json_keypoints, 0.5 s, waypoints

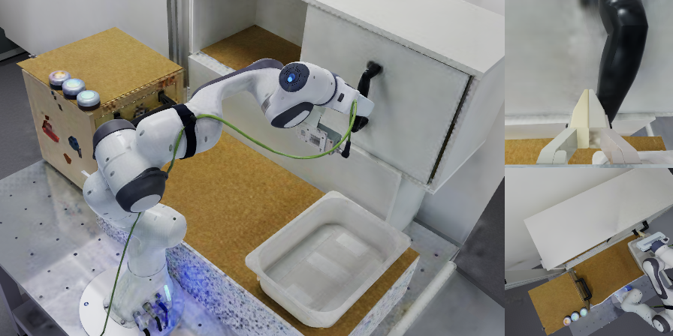R 536 -261 608, 85 -2 -53, -2 -100 0, 0. Camera -610 -876 1437, 58 48 -66, 68 -73 6
{"arm": {"points": [434.3, -258.6, 671.2, 536.3, -250.5, 607.8, 536.0, -270.5, 607.8]}}

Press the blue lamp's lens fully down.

{"arm": {"points": [390.7, -83.2, 661.6, 492.3, -72.2, 597.8, 492.4, -92.2, 597.7]}}
